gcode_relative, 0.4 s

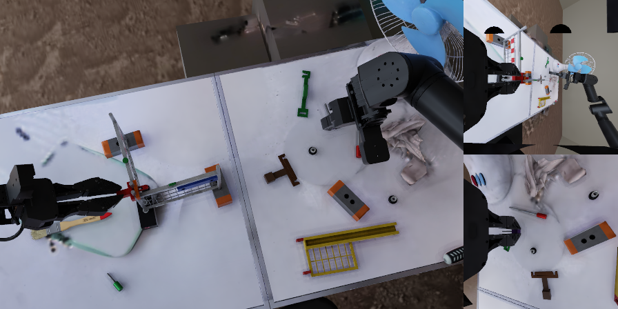R 507 -364 30, 22 -3 -98, 11 99 -1, 12. L 462 160 175, -2 -86 -51, -100 2 1, 13. Camera 150 21 1112, 32 -11 -94, -33 -94 0

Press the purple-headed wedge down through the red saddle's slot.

T1 G91 G1 X-18.4 Y65.0 Z53.3 A9.3 B9.3 C-8.0 S0.0
T2 G91 G1 X0.0 Y0.0 Z0.0 A0.0 B0.0 C0.0 S0.0
